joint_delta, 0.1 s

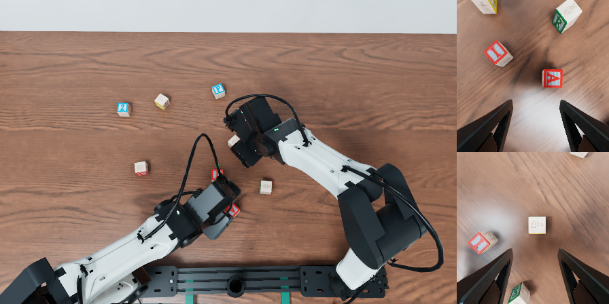R joints 32 105 66 -29 -6 -13, 342 -21 73, 27 29 -92, 71 -70 -1, 63. L joints -52 71 33 -30 -3 -8, 169 59 68, 28 -24 -93, -67 -74 -1, 63. Camera 27 24 892, 34 0 -94, 0 -100 0

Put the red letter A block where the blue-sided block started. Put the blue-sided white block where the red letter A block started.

R466404422487485464501 L620473525467561626501
